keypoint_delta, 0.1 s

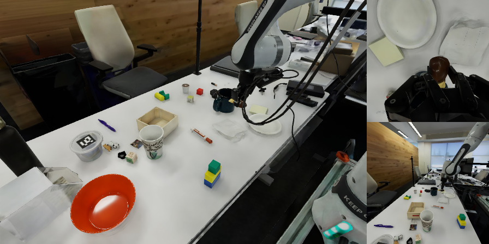R 250 466 716, -4 100 7, -80 1 -59, 41. Camera 572, -1 63 78, 100 1 0

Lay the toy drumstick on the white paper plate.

R584507472468500477530499526
